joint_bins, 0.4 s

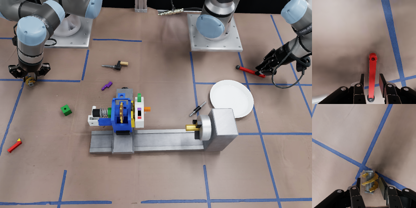R joints 74 -89 146 -152 -115 140, 328 -446 36, -7 -42 -90, -40 84 -36, 39. L joints -29 -92 -136 -64 87 -8, 259 532 29, -13 -35 -93, 93 -36 0, 29. Camera 869 17 792, -49 6 -87, 2 100 5

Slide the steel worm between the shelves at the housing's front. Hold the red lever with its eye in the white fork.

127 130 129 125 128 127 115 128 127 126 131 128 128 82
